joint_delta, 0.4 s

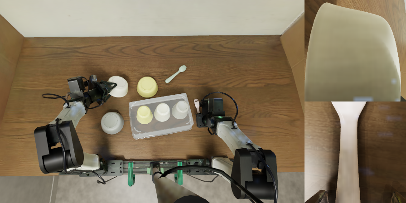R joints -1 78 26 -19 -3 -8, 239 -250 17, 31 4 -95, 12 -99 0, 48. L joints 12 94 44 -3 50 -46, 372 202 113, 55 -65 -53, 35 -39 85, 46. Camera 33 15 910, 32 0 -95, -1 -100 0

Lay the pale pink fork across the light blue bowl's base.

R499511494523499500501 L500500500500500500457
